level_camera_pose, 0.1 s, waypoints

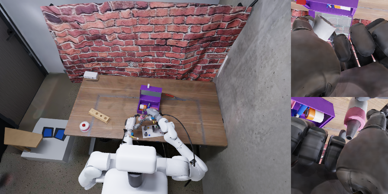R 6 1266 652, -47 88 3, -7 0 -100, 53, tips -66 -133 235, -62 -196 236, -28 -144 134, -8 -148 132, 10 -153 129. L -20 1307 650, 52 68 52, -49 -26 83, 34, tips -68 144 219, -69 189 220, -32 146 135, -10 144 129, 6 152 117. Camera 1440, 2 83 56, 100 -2 0
R502816413453588503493500400053t500500500i500500500m500500500r500500500l500500500 L495827413552568552451474583034t500500500i500500500m500500500r500500500l500500500

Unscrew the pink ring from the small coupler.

R500819413453588503493500400056t500499500 L495827413552568552451474583000
